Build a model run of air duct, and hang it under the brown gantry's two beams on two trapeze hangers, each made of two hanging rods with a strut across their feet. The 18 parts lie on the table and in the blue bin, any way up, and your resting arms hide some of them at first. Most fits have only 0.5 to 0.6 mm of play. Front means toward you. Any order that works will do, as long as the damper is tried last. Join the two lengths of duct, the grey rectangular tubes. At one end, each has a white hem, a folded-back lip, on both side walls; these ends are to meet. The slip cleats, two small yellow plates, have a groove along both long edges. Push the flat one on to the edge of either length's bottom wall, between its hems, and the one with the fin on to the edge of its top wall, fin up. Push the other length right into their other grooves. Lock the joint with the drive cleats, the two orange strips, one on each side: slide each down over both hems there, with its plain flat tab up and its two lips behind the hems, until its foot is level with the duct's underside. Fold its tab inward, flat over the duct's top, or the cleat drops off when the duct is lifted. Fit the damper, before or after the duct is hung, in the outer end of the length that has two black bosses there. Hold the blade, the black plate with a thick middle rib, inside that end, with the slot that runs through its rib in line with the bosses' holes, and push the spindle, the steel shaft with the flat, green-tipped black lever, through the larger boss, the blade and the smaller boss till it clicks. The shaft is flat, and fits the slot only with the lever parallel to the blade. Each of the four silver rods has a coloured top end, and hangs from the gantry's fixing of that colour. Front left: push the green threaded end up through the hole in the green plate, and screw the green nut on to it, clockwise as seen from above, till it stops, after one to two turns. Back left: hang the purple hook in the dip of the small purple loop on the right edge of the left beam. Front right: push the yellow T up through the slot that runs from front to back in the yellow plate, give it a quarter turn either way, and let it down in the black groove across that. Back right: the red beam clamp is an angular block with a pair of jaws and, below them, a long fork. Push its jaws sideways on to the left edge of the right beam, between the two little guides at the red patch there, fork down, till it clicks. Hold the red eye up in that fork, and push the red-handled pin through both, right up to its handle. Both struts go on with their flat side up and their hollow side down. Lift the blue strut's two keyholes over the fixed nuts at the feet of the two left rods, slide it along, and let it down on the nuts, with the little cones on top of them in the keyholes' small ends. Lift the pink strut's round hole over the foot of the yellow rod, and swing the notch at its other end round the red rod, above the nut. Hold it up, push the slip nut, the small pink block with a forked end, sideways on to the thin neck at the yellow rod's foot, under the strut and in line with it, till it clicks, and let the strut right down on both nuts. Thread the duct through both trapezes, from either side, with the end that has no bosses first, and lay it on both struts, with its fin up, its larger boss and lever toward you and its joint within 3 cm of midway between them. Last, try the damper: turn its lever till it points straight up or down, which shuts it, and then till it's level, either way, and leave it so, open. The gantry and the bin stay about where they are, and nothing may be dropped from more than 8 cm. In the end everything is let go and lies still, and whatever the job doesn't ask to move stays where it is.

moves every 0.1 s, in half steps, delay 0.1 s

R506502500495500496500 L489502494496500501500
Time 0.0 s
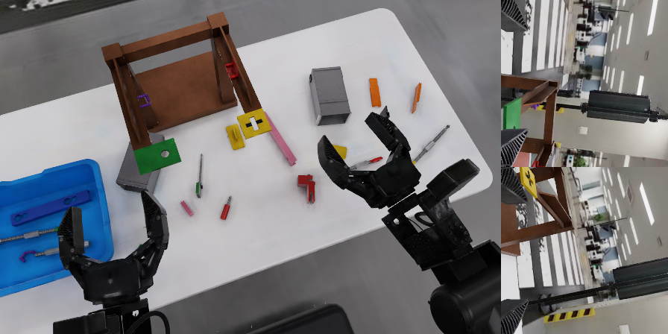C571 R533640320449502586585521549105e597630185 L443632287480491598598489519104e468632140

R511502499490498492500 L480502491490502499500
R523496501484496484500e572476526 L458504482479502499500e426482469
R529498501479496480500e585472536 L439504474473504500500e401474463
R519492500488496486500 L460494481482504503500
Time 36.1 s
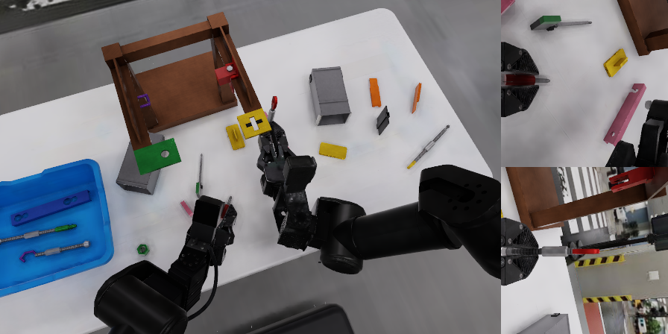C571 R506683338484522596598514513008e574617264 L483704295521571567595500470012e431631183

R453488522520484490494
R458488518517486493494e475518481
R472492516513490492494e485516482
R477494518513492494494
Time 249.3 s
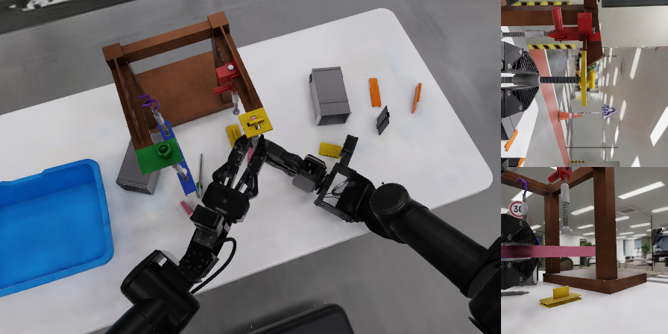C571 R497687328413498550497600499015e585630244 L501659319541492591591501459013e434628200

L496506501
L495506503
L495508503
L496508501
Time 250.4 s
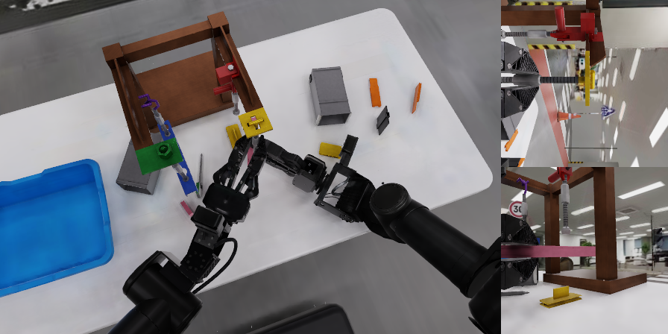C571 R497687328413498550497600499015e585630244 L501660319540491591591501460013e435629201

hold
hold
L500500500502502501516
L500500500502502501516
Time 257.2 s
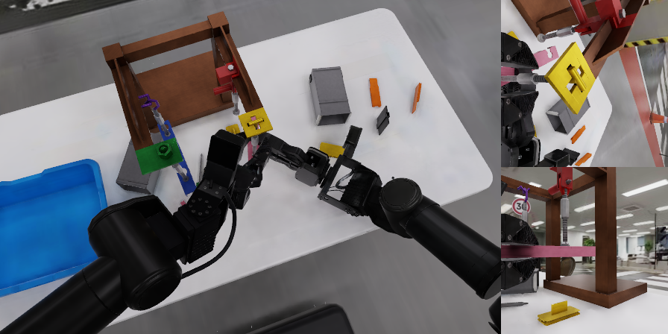C571 R497680328413500549500600500015e591630242 L500662319536550579591500458027e418612210

hold
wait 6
L497500501
L497500501
L497500501500498500473
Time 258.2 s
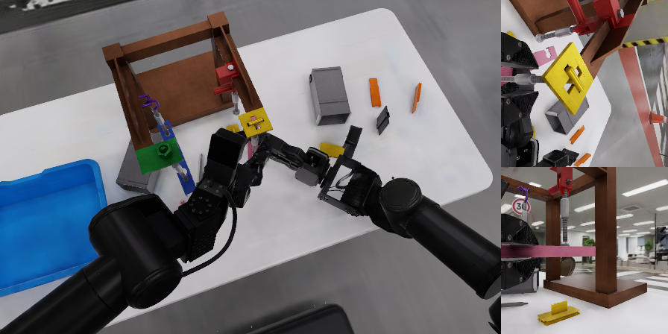C571 R497680328413500549500600500015e591630242 L500661319536550579591500458027e418612210

L497500501500498500473
L500502500498500499483
L498502499497500501488
L498502499499500502488
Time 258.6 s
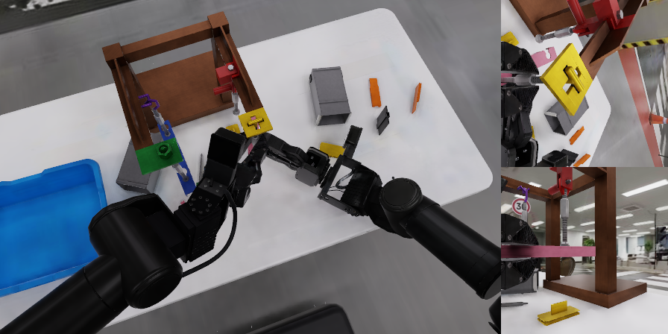C571 R497680328413500549500600500015e591630242 L500661319536550579591500459013e418612210

L498502499500500500488
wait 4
R500498500506498500490
R499496502511498499490
R501496504513498498490
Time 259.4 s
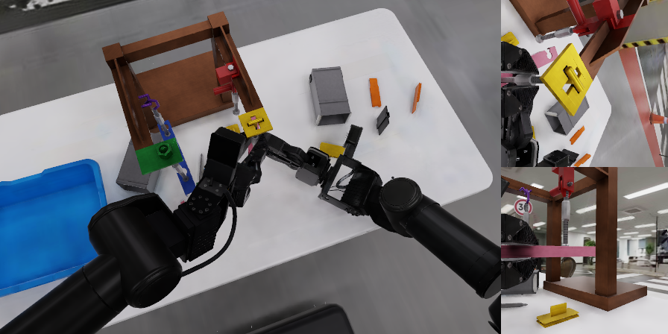C571 R497680329412499548500600503015e591629242 L500661319536550579591500459013e418612210

R497494501516496501490
R499494502513498500490
R499496502507500498490
R499492502
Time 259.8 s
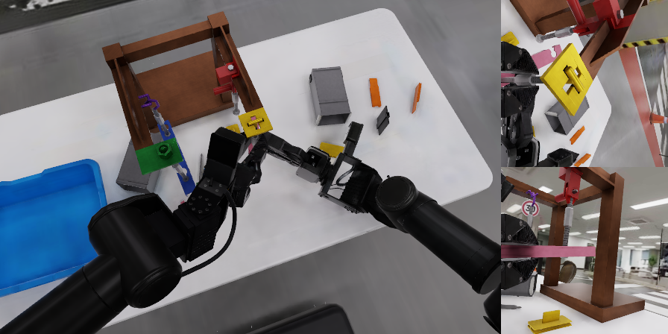C571 R497678329412494546500599512015e590629244 L500661319536550579591500459013e418612210

R500492500
R500494500
R500494500
R503496499
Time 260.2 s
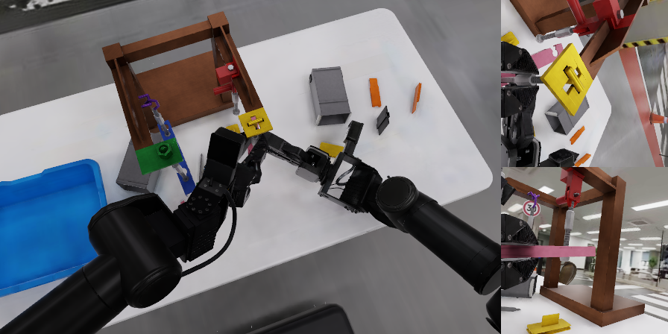C571 R497677329411494546500599513015e590629243 L500661319536550579591500459013e418612210

R501496496
R501498496
R499498496
R499498496497500501490
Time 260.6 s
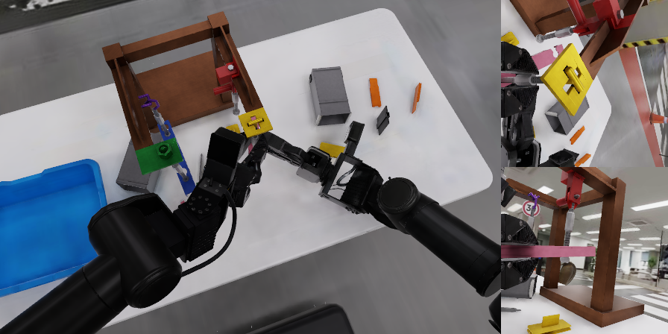C571 R497677328412494546500599513015e591629243 L500661319536550579591500459013e418612210

R499498496496498501490
R498500499490498499490
R499500504487498500490
R499498502493500502490
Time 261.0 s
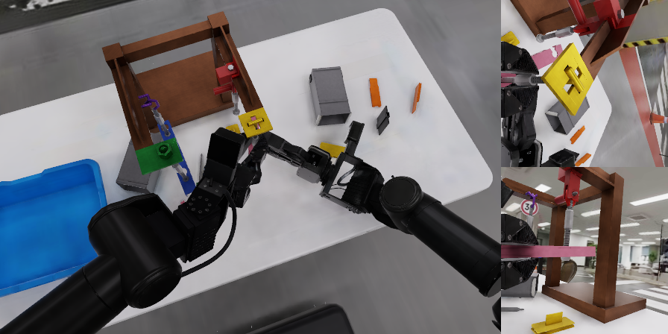C571 R497677328411497546501600508015e592629243 L500661319536550579591500458013e418612210

hold
hold
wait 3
L499500502500500500514
L499500502500500500514
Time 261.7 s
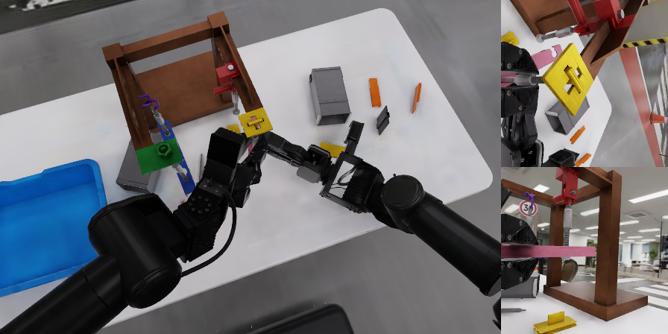C571 R497677328411497546500600506015e592629243 L500661319536550579591500459014e418612210

L502500501500500500511
L507494498
L507494498
L506496500
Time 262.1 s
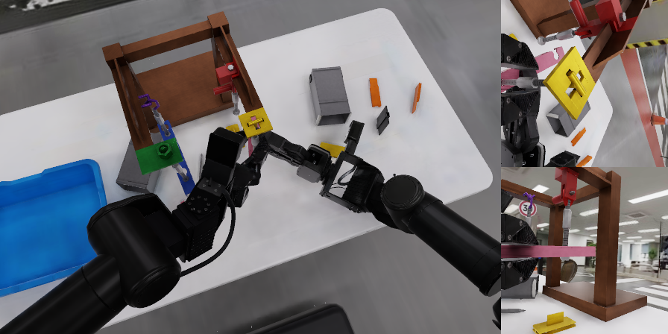C571 R497677329412497547500600506015e592629243 L500662319535550579591500459025e418612210

L504498501
hold
hold
hold
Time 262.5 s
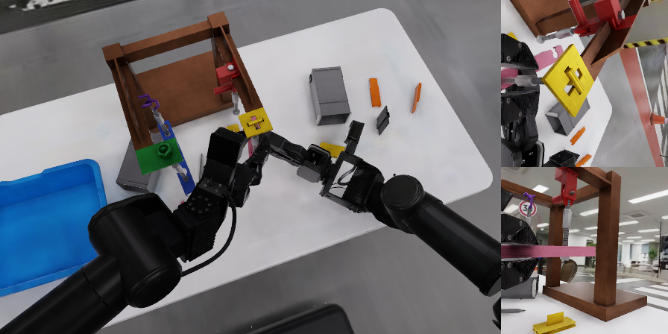C571 R497677329412497547500600506015e593629242 L500662319536550579591500459025e418612210

hold
R501492498498500499490 L496494492
R501486498496500499490 L495490484
R503480499494502500490 L485480468
R501478496494502500490 L480476453
R499480496496496501490 L474492451498490499505
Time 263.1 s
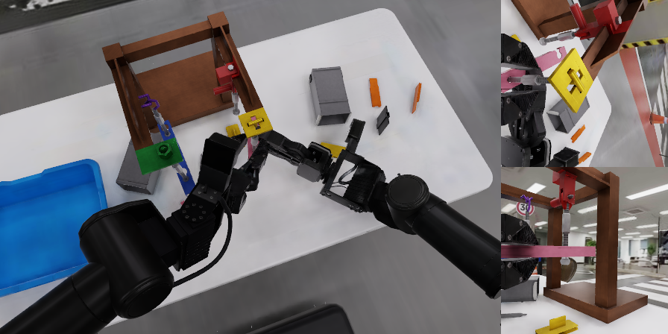C571 R497674328412500547501600502015e595629241 L498658315536550579591500459025e415611207

R500484500498492499490 L474508456496480499505
R499488504500488500490 L476528458492474498500
R497492501500486500490 L472536463490468497500
R497498501501486498490 L472542463490466497500
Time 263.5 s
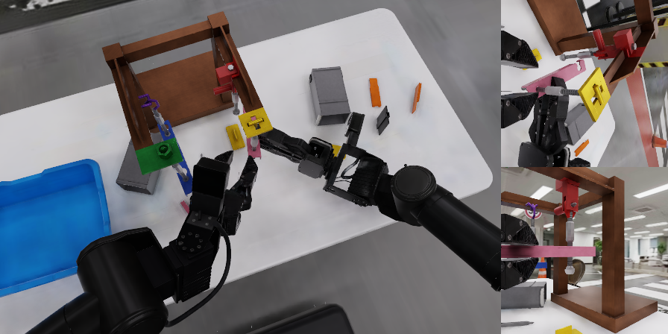C571 R496671327409499541500600501015e596627244 L491661307522553582597499474030e413613200

R497498501501486498490 L474542464490466497500
R497502501501486498490 L472544463490464497500
R499502504501486498490 L474544464490464497500e533542469
R497502503498486499490 L472546463490466497500e535540469
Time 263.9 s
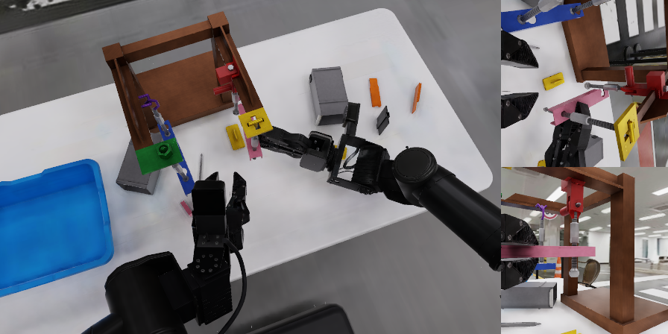C571 R495670327405500531500600501015e593624251 L485669300501558582600497501030e417619195

R495500503500486500490 L469544465490464497500
R496502501501486498490 L468544464490464499500
R496502501499486497490 L471544465490464497500
R497502503500492500490 L469544465490466497500
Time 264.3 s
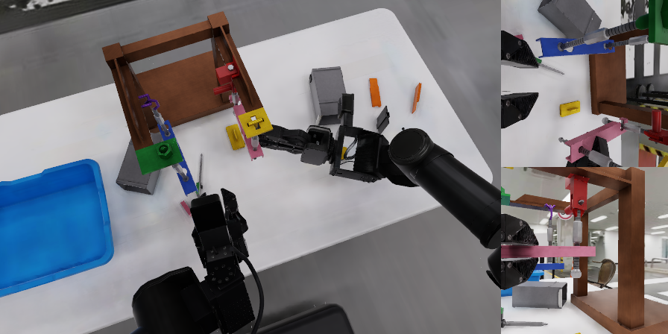C571 R494670326402500520500600501015e588620258 L478677294481563576596496527030e424626191

R499502504500496500490 L473540468490470499500
R500506500 L480528477494478500500e534522480
L485520482496482499500e533522477
L483522480494482498500
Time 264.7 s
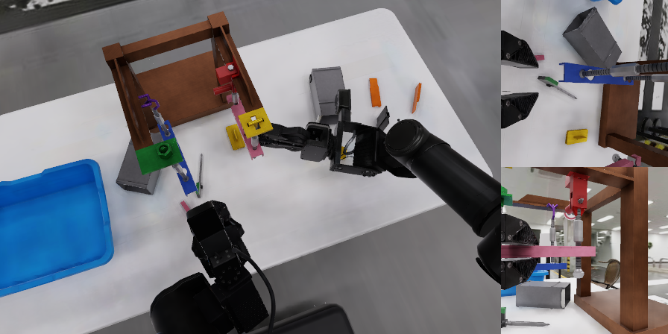C571 R494670327402500517500600501015e585618261 L473684289468567567589497545030e431631187

L486520485494486500500
L489516488496488501500
L489512488498490499500e523512482
L493510489498492499500e521512480
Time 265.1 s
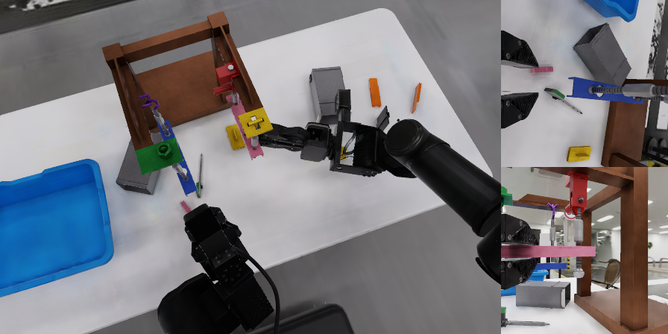C571 R494670327402500517500600501015e584618261 L471687286462569562584498554030e435633185

L494512487496492499500
L490510491498492499500
L490512491498490499500
L494508492497494501500e521510488
